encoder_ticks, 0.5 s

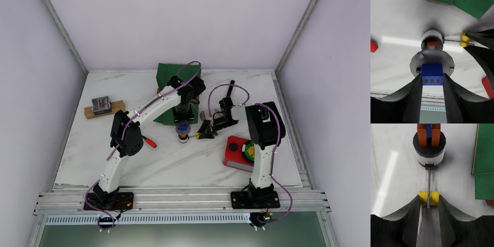R joints 13 118 64 -27 -66 -80, 312 -87 24, -15 91 -39, 99 16 -2, 27. L joints -45 128 125 -80 -9 -53, 307 -5 135, 19 3 -98, 15 -99 -1, 30. Camera -184 -6 960, 51 -1 -86, -1 -100 0
2195,3389,2771,1742,1292,1143,27,1531,3504,3465,1136,1946,1440,30

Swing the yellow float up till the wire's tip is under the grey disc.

2194,3365,2768,1734,1252,1155,0,1531,3504,3454,1145,1946,1439,0
